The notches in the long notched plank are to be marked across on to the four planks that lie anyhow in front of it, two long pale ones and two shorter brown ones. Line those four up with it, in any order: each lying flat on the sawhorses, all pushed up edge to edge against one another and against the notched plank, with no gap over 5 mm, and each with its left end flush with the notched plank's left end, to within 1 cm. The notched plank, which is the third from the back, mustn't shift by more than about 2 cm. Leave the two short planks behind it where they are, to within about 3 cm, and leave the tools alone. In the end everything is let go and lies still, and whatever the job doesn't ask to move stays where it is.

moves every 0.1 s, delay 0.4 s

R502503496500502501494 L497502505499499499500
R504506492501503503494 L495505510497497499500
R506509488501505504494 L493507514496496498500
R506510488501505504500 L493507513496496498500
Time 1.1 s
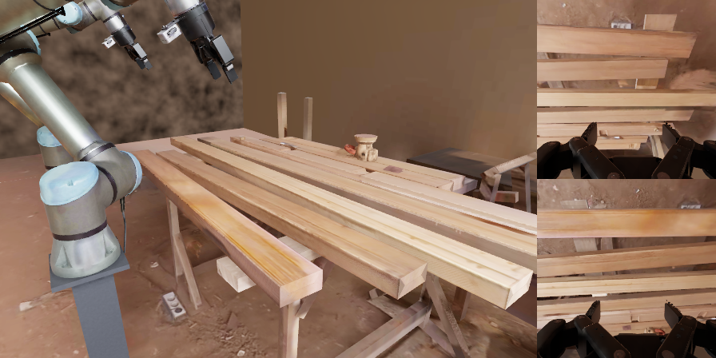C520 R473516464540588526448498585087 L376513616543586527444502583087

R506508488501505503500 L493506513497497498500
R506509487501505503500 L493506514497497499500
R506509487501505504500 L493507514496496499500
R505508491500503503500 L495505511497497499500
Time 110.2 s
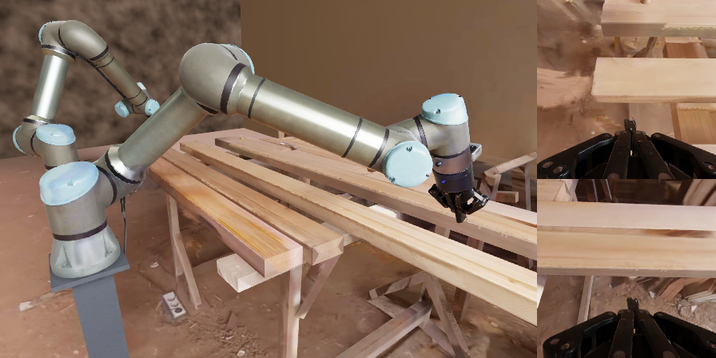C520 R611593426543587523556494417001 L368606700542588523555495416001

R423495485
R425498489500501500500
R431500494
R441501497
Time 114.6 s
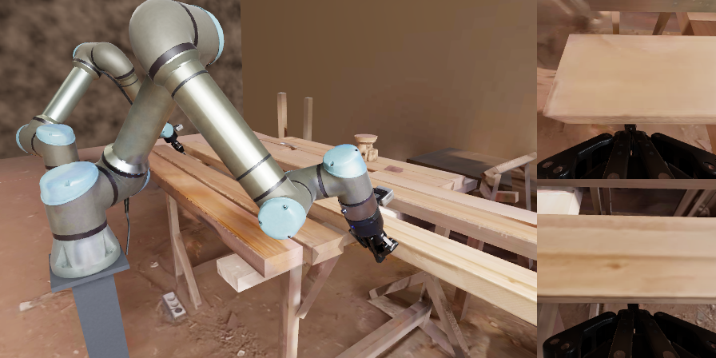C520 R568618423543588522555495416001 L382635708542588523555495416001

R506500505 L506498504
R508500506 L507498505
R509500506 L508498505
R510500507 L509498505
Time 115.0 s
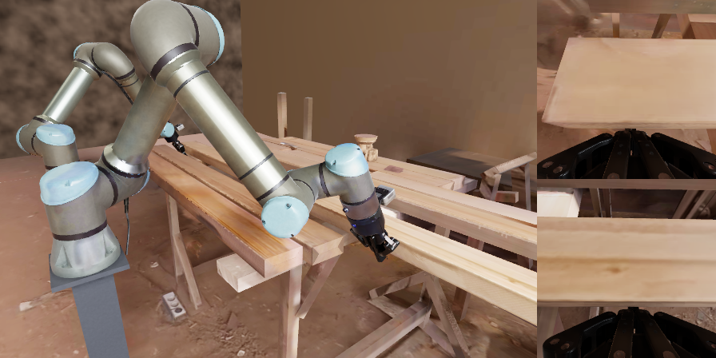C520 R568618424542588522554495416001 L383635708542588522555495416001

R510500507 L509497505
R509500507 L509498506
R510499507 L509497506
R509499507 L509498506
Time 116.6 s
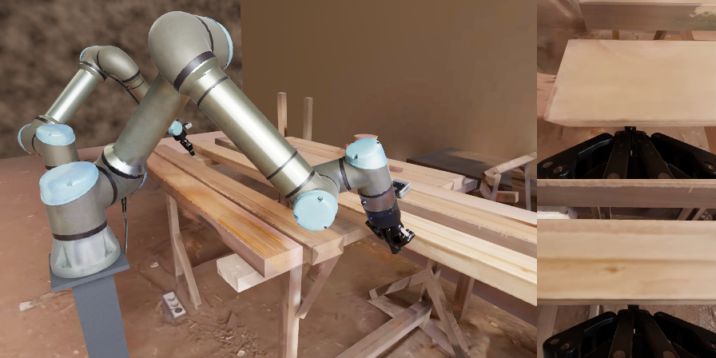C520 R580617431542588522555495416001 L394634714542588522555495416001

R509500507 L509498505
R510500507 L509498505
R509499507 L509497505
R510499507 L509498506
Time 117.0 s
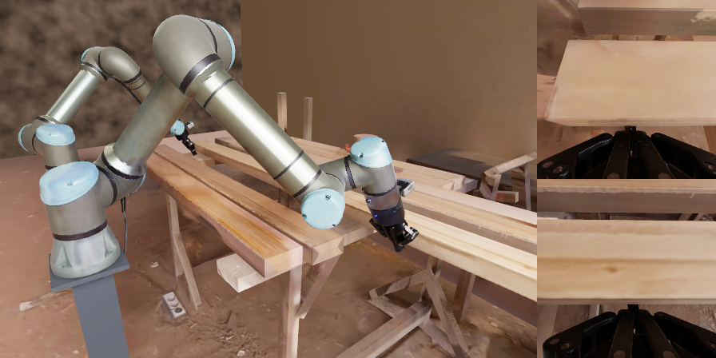C520 R583617433542588522555495416001 L396633716542588522555495416001

R510499506 L509498506
R510500506 L509498505
R509500506 L509497505
R509499507 L509497505
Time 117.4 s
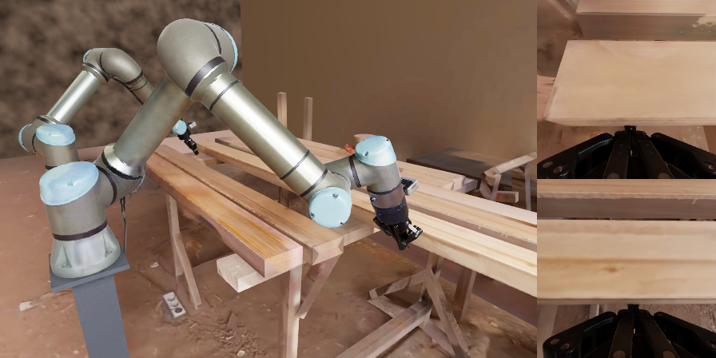C520 R586617435542588522555495416001 L399633718542588522555495416001

R509499507 L508497505
R507500505 L506498504
R506500505 L506498504
R506500504 L506498504
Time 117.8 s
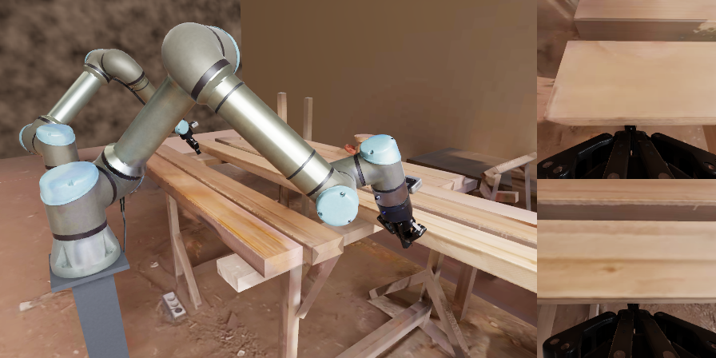C520 R590617437542588522555495416001 L402633719542588522555495416001

R507500505 L506498504
R506500505 L506498503
R505500505 L506498503
R505500504 L505498503
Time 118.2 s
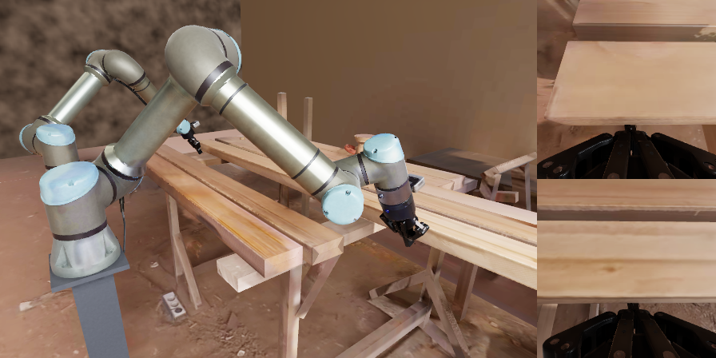C520 R591616438542588522555495416001 L403633720542588522555495416001

R505500504 L505498503
R504500503 L504498502
R504500503 L504498502
R503500503 L503498502
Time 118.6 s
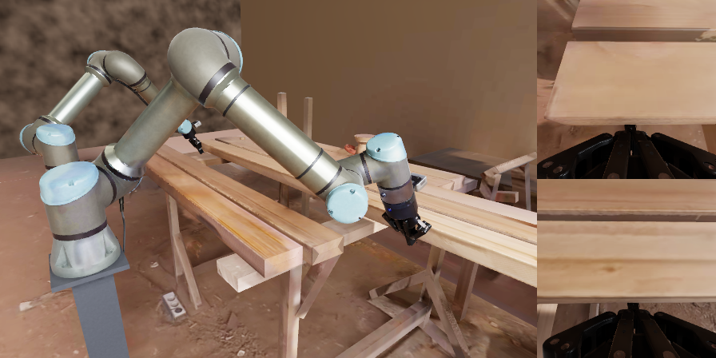C520 R593616439542588522555495416001 L405633721542588522555495416001

R504500503 L504498502
R503500503 L504498502
R504500503 L504498502
R503500503 L504498502
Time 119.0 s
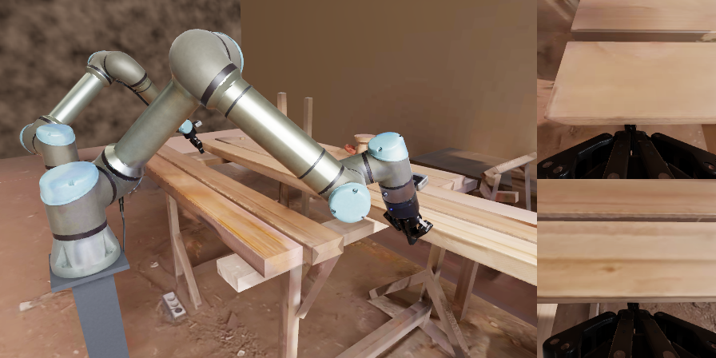C520 R594616440542588522555495416001 L406633722542588522555495416001

R503500503 L503498502
R503500503 L503498502
R504500503 L503498502
R504501503 L504498502
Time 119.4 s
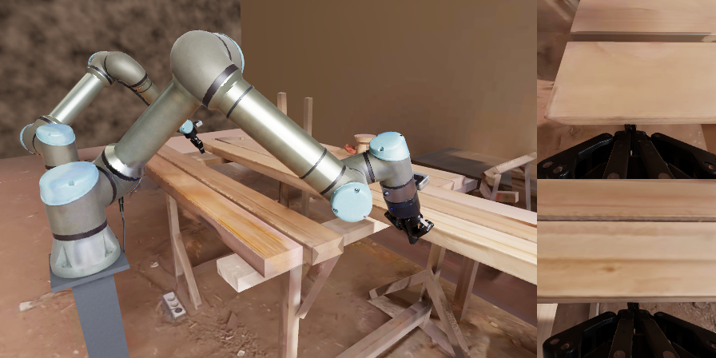C520 R595616440542588522555495416001 L406632722542588522555495416001

R504501503 L504498502
R503500503 L504498503
R503500503 L503498502
R502500502 L503498502
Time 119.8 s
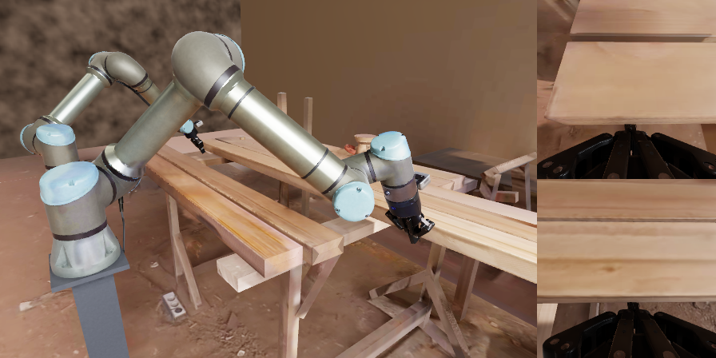C520 R596616441542588522555495416001 L407632723542588522555495416001

R502500502 L502498501
L502498501
L501498501
L501498501
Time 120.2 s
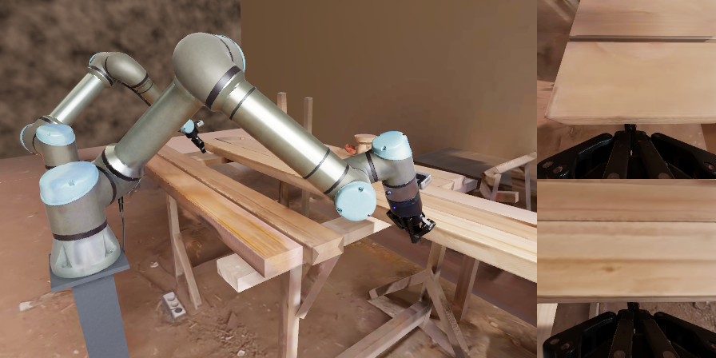C520 R597616441542588522555495416001 L408632723542588522555495416001

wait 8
R502501501 L501500500
R503501501 L502500500
R503501501 L502500500
R502500501
R502500502 L501501500
R502500502
R502500502 L502501500
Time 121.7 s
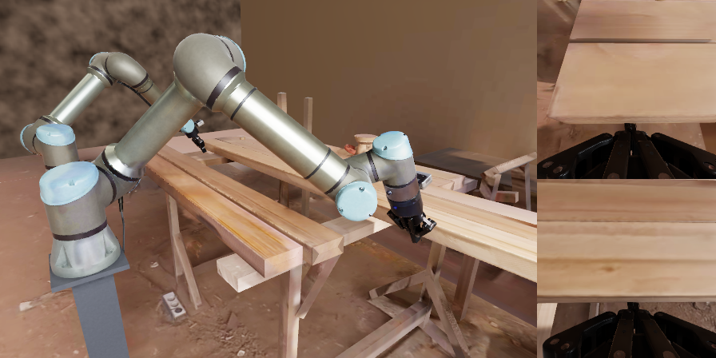C520 R597616441542588522555495416001 L409632724542588523555495416001

R502500502 L501502500
R502500502 L501502500
R502500502 L500502499
R502501501 L500502499
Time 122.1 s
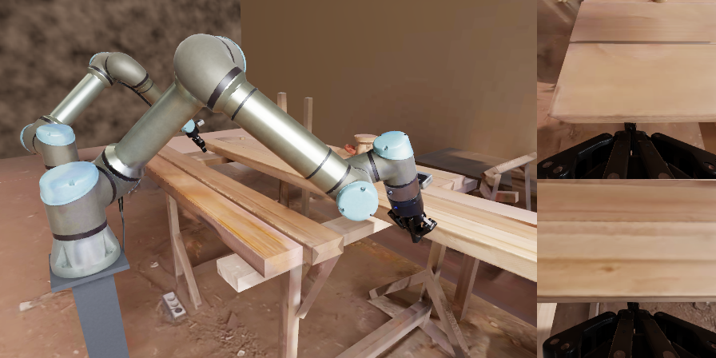C520 R598616442542588522555495416001 L409631724542588523555495416001

R502501501 L500502499
R501501501 L500502499
L500502499
L500502499
L500502499
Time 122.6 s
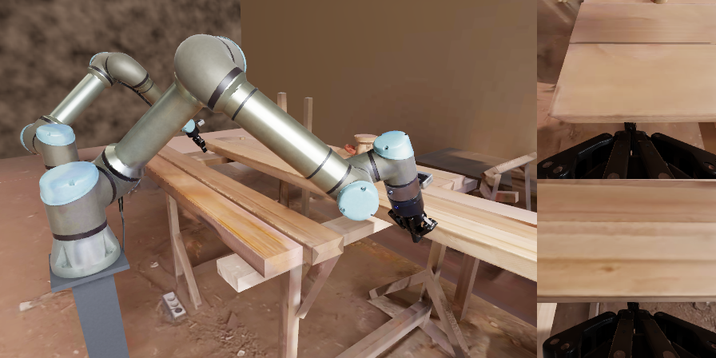C520 R598616442542588522555495416001 L409631724542588523555495416001

L500502499
L500502499
L500502499
L500502499
L500502499
L500502499
L500502499
L500502499
R501500502 L500502499
R501500502 L500502499
R502500502 L500502499
R502501502 L500502499
R502501502 L500502499
R502500502 L500502499
R502500502 L500502499
R502500502 L500502499
R502500502 L500502499
R502500502 L500502499
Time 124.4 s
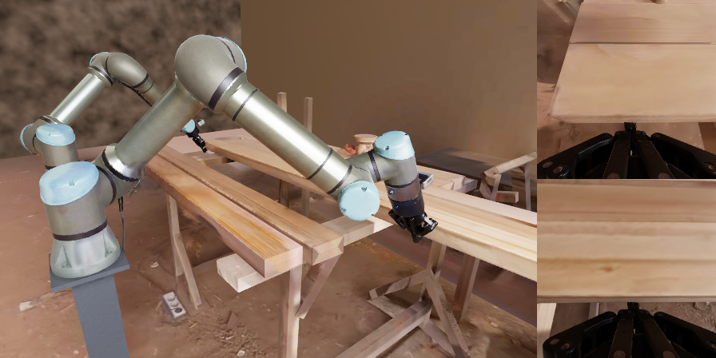C520 R598616442542588522554495416001 L409631724542588523555495416001

R502500502 L500502499
R502500502 L500502499
R502500502 L500502499
R502500502 L500502499
R502500503 L500502499
R502500503 L500502499
R502500502 L500502499
R502499502 L500502499
R502499502 L500502499
R502499503 L500502499
R502499503 L500502499
R499501501 L497504498
R497503499 L495506496
R494498498 L493501494
R493491495 L491494495
R493484495 L490487496
R493485495 L490486496
R492485496 L491486495
R495490497 L493491497
R495489497 L493491497
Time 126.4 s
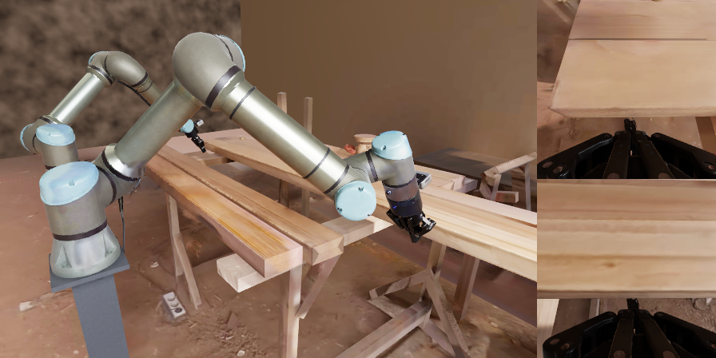C520 R597615441542588523555495416001 L408630722542588523554495416001

R495489496 L492491497
R493485496 L491486496
R493485496 L491486496
R492485496 L491486496
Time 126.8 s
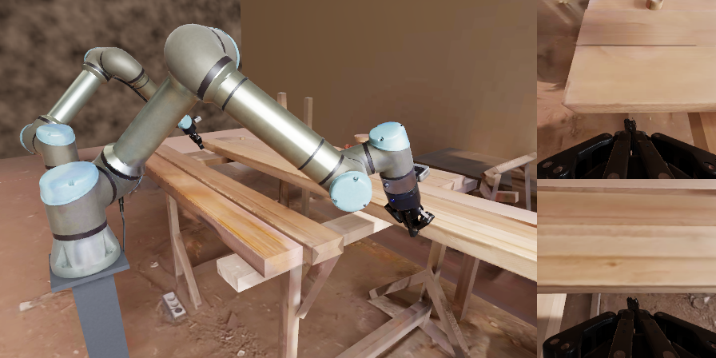C520 R594610440542588523555495416001 L406626721542588523554495416001

R492485495 L490486495
R492485495 L490486496
R494488497 L492490496
R494488497 L492490497
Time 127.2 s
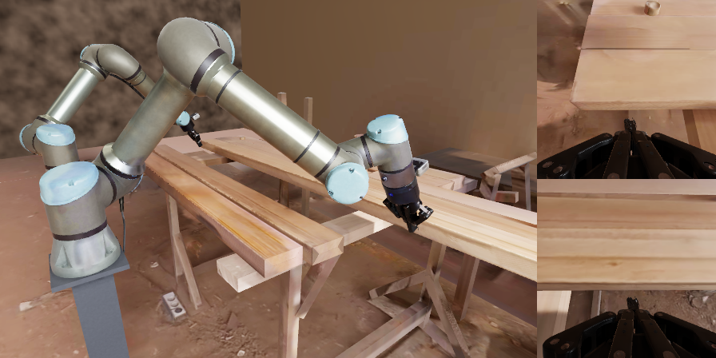C520 R592606439542588523555495416001 L403621720542588523554495416001

R494488497 L492489496
R493485495 L491486496
R493485495 L491486496
R492485495 L490486496
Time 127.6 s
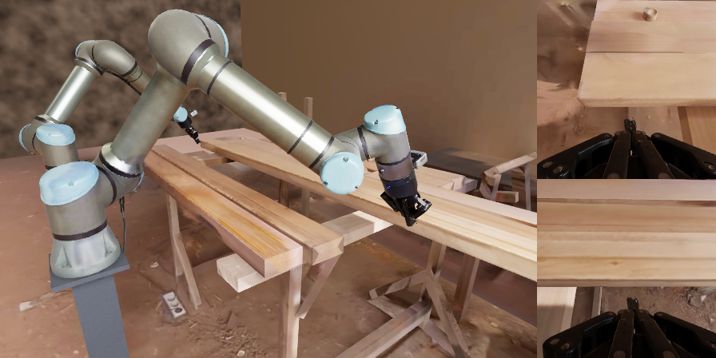C520 R590601437542588522555495416001 L401616719542588523554495416001

R492485496 L490486495
R492485496 L491487495
R495488497 L493490496
R497494498 L495495498
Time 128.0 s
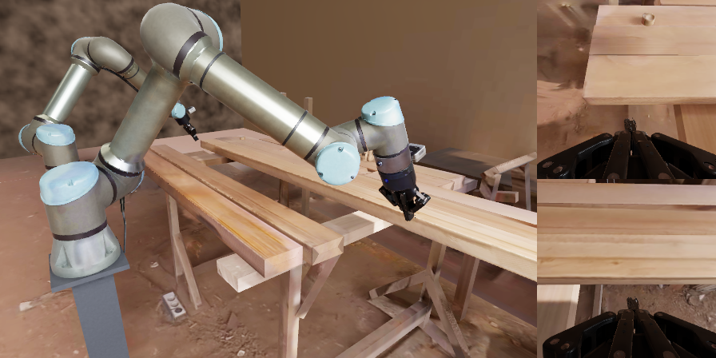C520 R587595436542588523555495416001 L398611717542588523554495416001

R499498499 L497499499
L497501500
L497501500
L498501500
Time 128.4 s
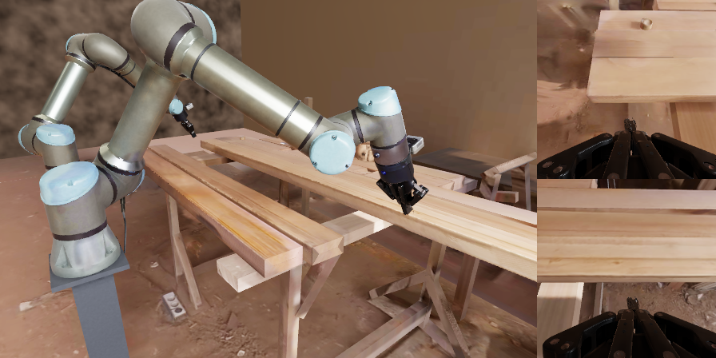C520 R585592435542588523555495416001 L397607716542588523554495416001

hold
hold
hold
hold
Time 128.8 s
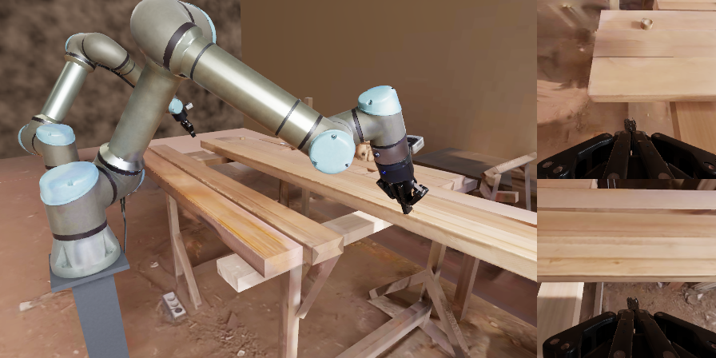C520 R585591435542588523555495416001 L396607716542588523555495416001

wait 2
L493500499
L474499495500501499500
L447497488
L421496479500501497500
L402495468500500496500
L391495455501500495500
L387494440502500495500
L391495427503500495500
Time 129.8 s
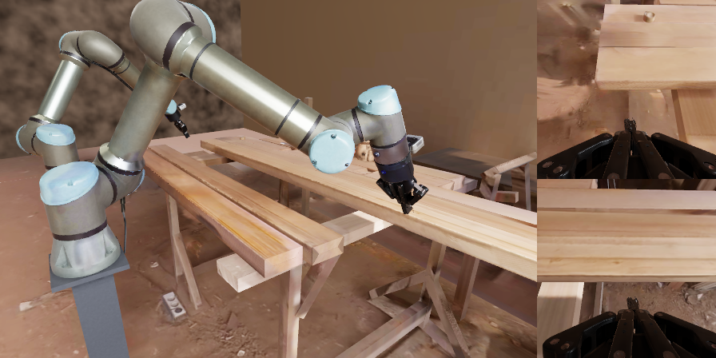C520 R585591435542588523555495416001 L384607714543587522554494416001

L400495416504500494500
L414496411505500494500
L429496410505500494500
L446497416506499495500
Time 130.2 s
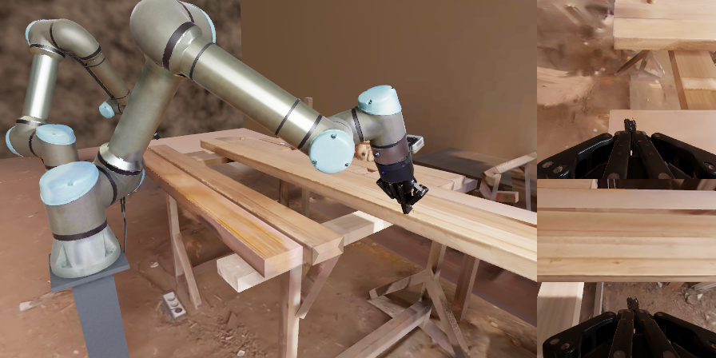C520 R585591435542588523555495416001 L345605696548585523554492416001

L462498427505499496500
L476499443505499497500
L486498465503500498500
L494499485
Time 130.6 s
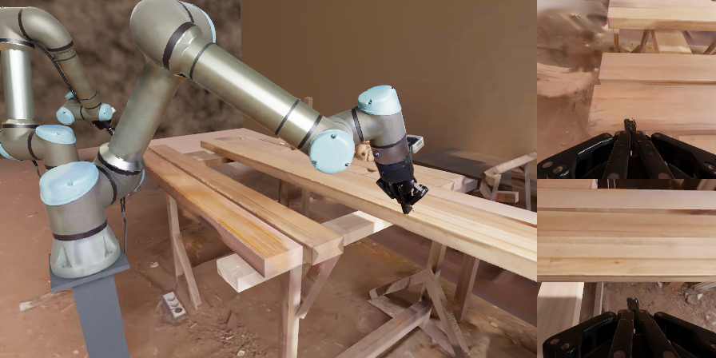C520 R585591435542588523555495416001 L314604665554580527553493416001

L499499497
hold
hold
hold
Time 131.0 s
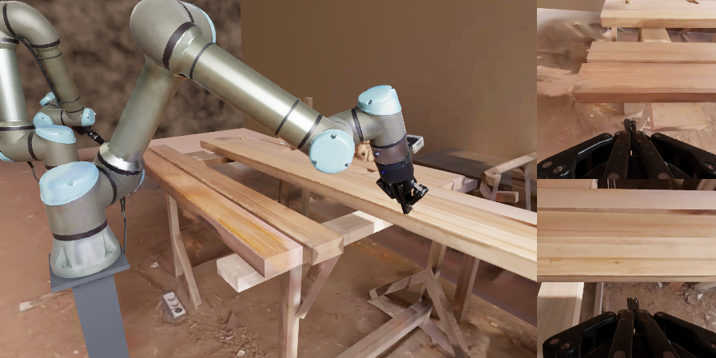C520 R585591435542588523555495416001 L305604646557576532554495416001

R497500497
R490500486500499502500
R478499471499499504500
R465498455498498506500
R450497445498497507500
R437497437499496508500
R424496436500496509500
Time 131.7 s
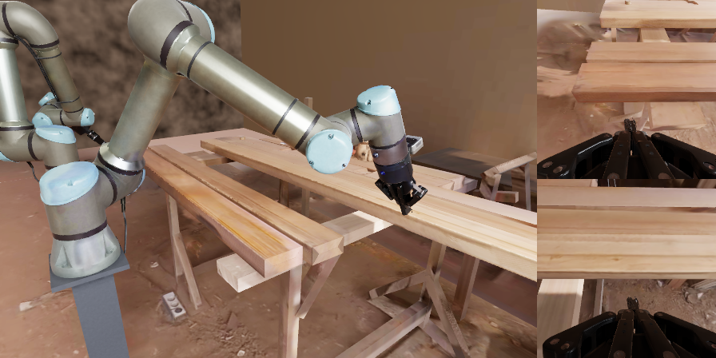C520 R583591432541588523555496417001 L305604646557576532554495416001

R412496437502495510500
R401496444503495510500
R392497452506494510500
R388498465508494508500
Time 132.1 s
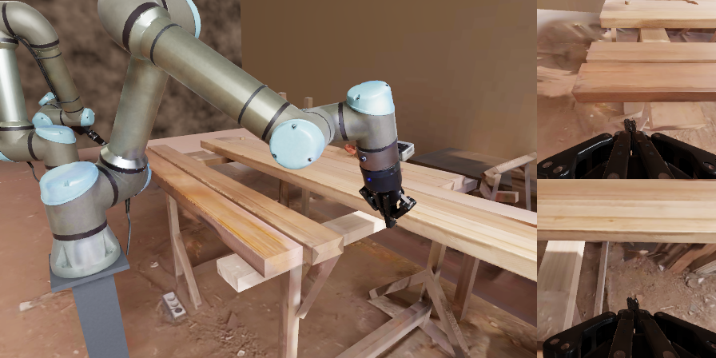C520 R564590412532592523559500419001 L305604646557576532554495416001

R386499478510494507500
R388499493511494504500
R393499506513495503500
R402500518514495500500
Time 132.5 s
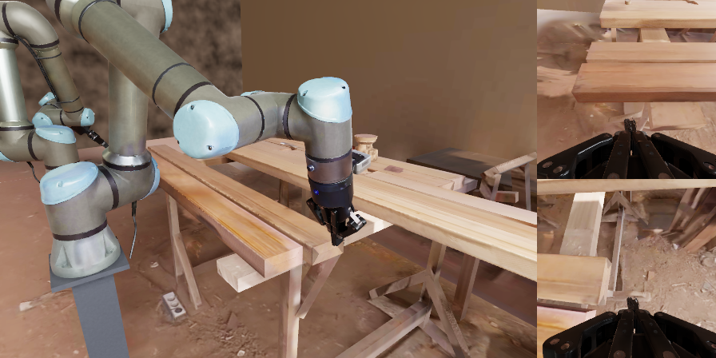C520 R522589392517594531564514424001 L305604646557576532554495416001

R413501529515496498500
R424502536515497496500
R436501540514498494500
R449502541513499493500
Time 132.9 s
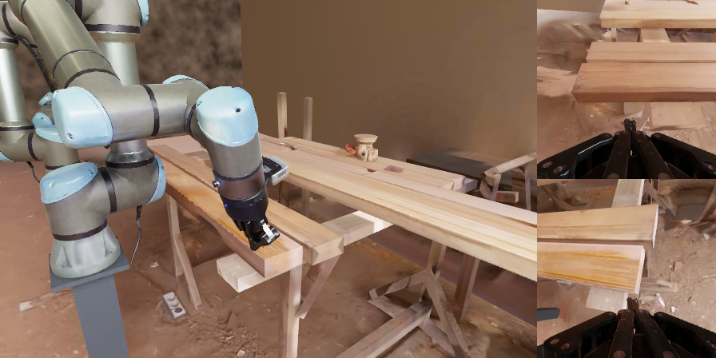C520 R487589392511589544568526431001 L305604646557576532554495416001

R461502540511499492500
R472502536510500493500
R480501530508500494500
R487501522506501495500
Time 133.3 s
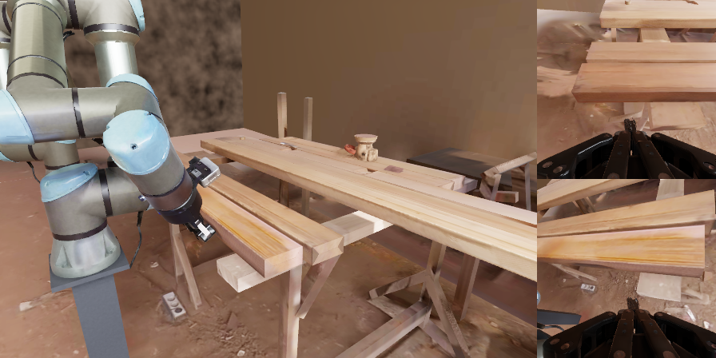C520 R460589405514579560572534439001 L305604646557576532554495416001

R493501513503501496500
R497501506
hold
hold
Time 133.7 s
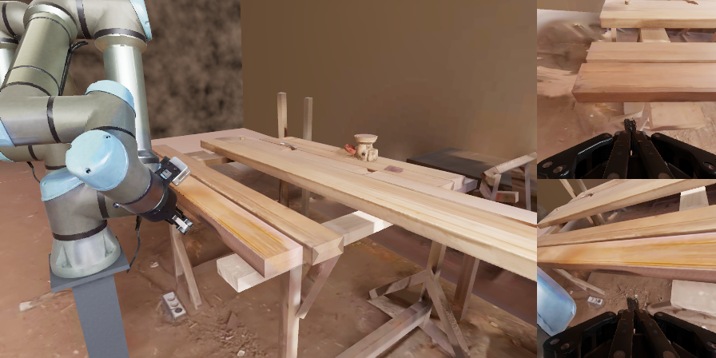C520 R450590418520570569575535443001 L305604646557576532554495416001

hold
hold
R501504504 L503504502
R502508508 L505508504
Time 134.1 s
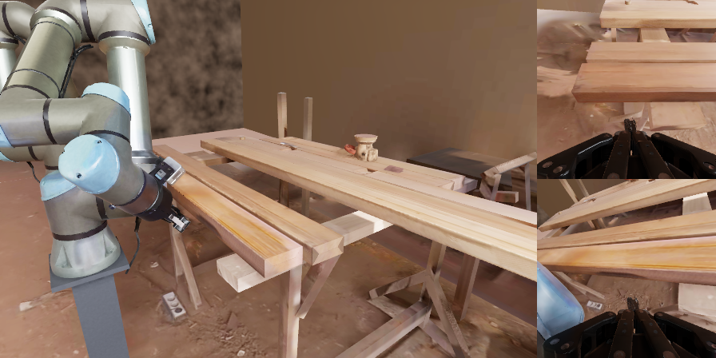C520 R449590420523568570575533443001 L305604646557576532554495416001

R504511511 L508512505
R504511511 L508512504
R504512512 L508512503
R504512512 L508511503
R504512512 L508511503
R503509509 L506509503
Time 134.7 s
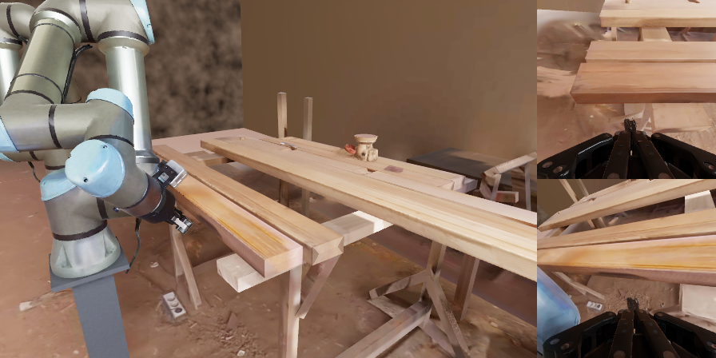C520 R450593424523568570575533443001 L307607648557576532554495416001

R503509509 L506510503
R503509510 L506510504
R504511512 L508512504
R504512512 L508511504
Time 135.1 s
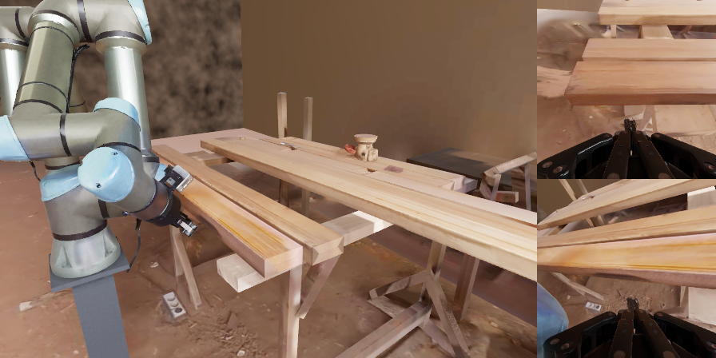C520 R451597427523568570575533443001 L309610649557576532554495416001

R504512512 L508511504
R503512512 L508511504
R503511512 L508512505
R503509509 L507509504
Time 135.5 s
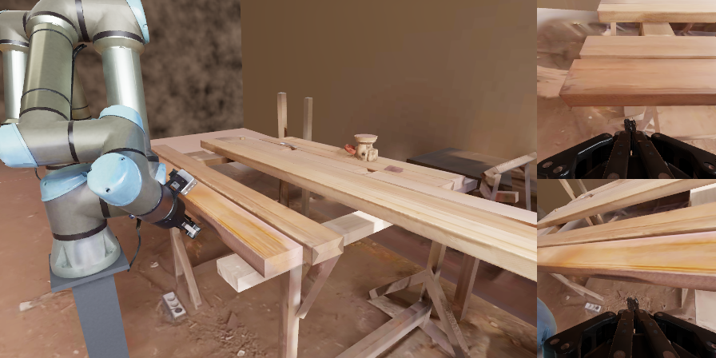C520 R453601431523568570575533443001 L312614650557576532554495416001

R503509509 L506509504
R504510510 L506509503
R504512512 L508512504
R504511512 L508511504
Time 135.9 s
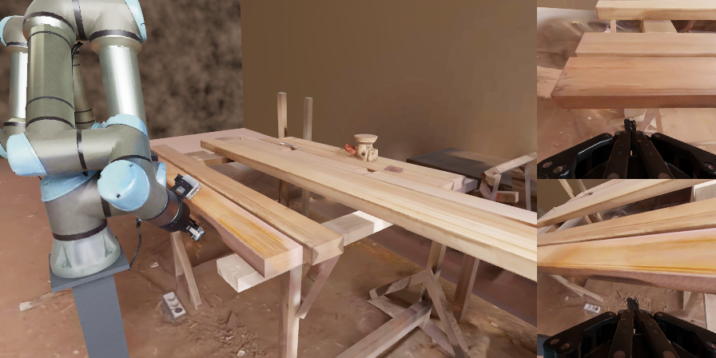C520 R454605436523568570575533443001 L315618652557576532554495416001

R503511512 L508511505
R503511512 L508511505
R504512512 L508512505
R503509509 L506509503
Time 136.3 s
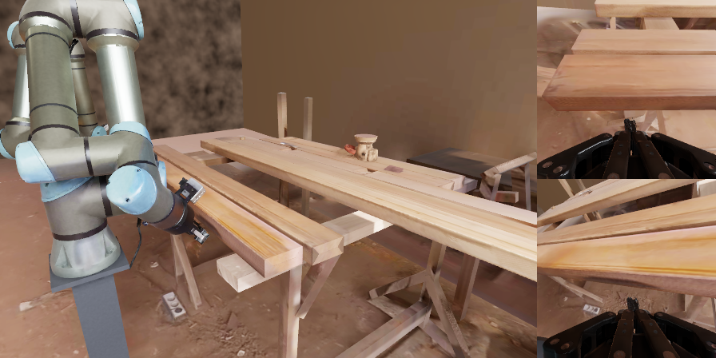C520 R455608439523568570575533443001 L318622653557576532554495416001

R503509510 L506509503
R503509510 L506509503
R504512513 L508512505
R504512512 L508512505
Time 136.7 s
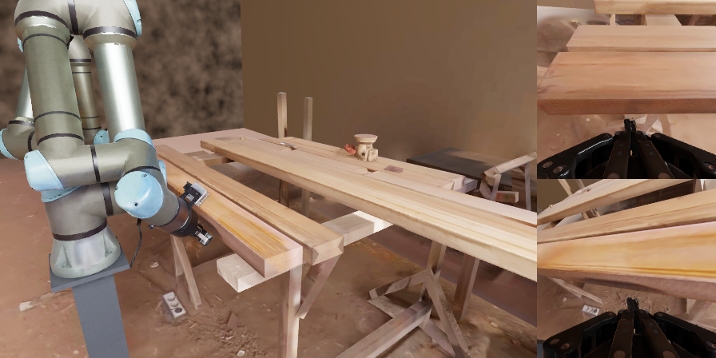C520 R456612443523568570575533443001 L320626655557576532554495416001

R503512512 L508512505
R503511512 L508511504
R503511512501499501500 L508511504
R503509510 L506509503
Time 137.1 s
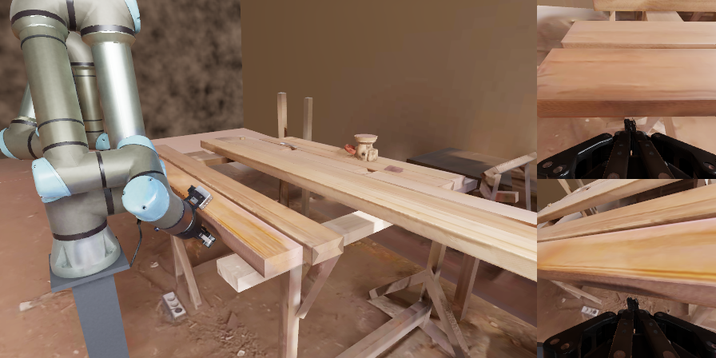C520 R458616447523568570575533443001 L323629656557576532554495416001

R502502506 L503502502
R501495501 L501495501
R501493500 L502493500
R503496499 L502495499
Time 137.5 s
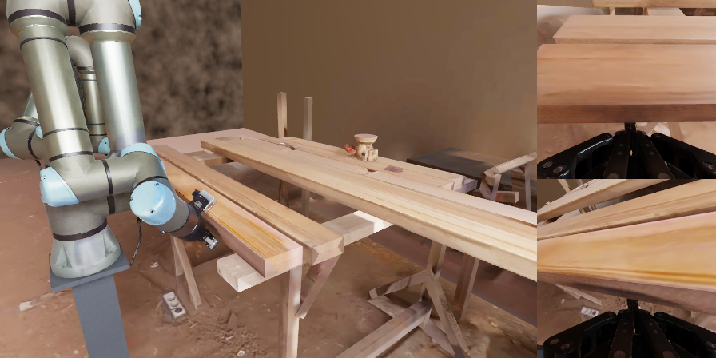C520 R459619451522568570575534444001 L325633658557576532554495416001

R505498499 L503498499
R505498498 L503498499
R505498498 L504497499
R505497498 L505496499
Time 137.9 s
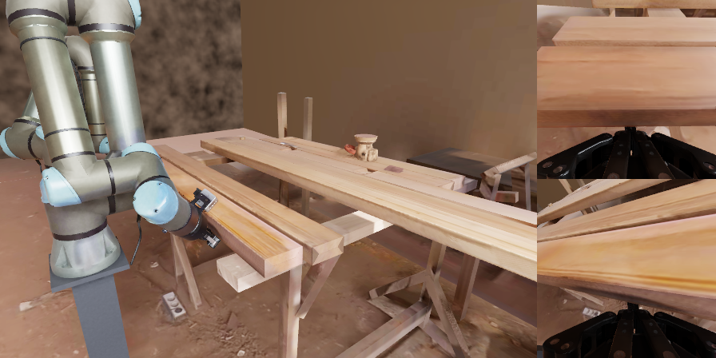C520 R459618452521568571575535444001 L326632658557576532554495416001

R505497499 L505496500
R505497499 L504497499
R505498499 L504497499
R505498498 L504496499
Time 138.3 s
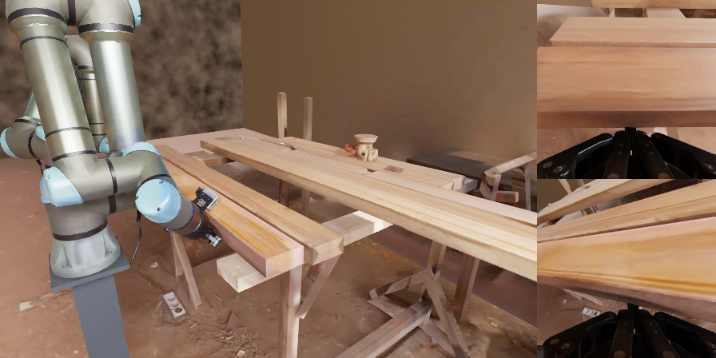C520 R460618451521568570575534444001 L327631658557576532554495416001

R506498498 L505496500
R506497498 L504496500
R505497500 L504497501
R504497500 L503496501
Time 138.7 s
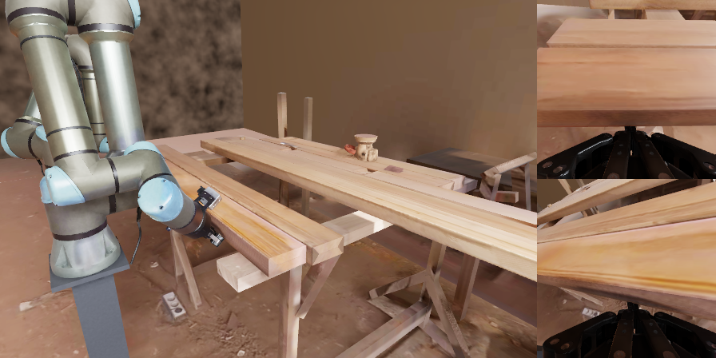C520 R461617451521568570575535444001 L329631657557576532554495416001

R504498501 L503496502
R504498501 L503496502
R505497501 L503497502
R505497501 L503497502
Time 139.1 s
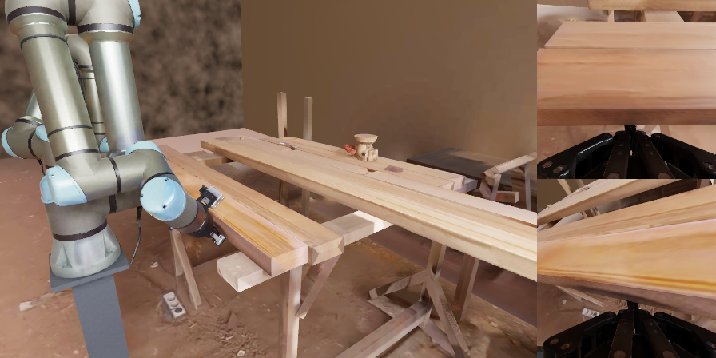C520 R463616451521568570575535444001 L330630657557576532554495416001

R505497502 L503497503
R505497502 L504496503
R505497501 L504496503
R505498501 L504497503
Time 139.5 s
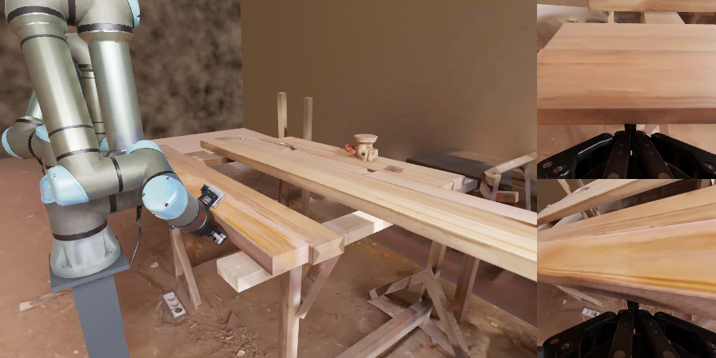C520 R463616451521568570575535444001 L330629657557576532554495416001

R506498501 L504497503
R507499502 L505498503
R508498503 L506498504
R508499503 L507498505
